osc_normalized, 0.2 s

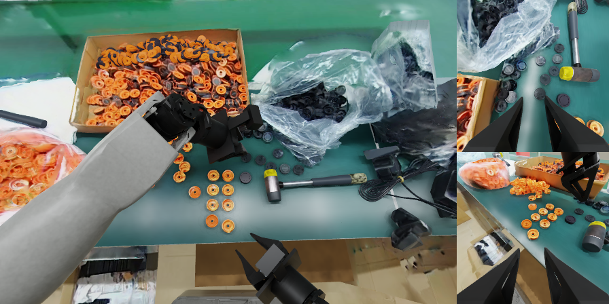R 357 -18 39, 61 62 -49, 71 -70 -1, 42. L 580 -5 50, 12 -60 -79, -98 -19 0, 38. Camera 345 23 547, 40 0 -92, 1 -100 0

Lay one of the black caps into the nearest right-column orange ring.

[0.000, 0.000, 0.000, 0.000, 0.000, 0.000, 0.07, -0.019, -0.037, -0.061, 0.001, -0.005, 0.003, 0.14]
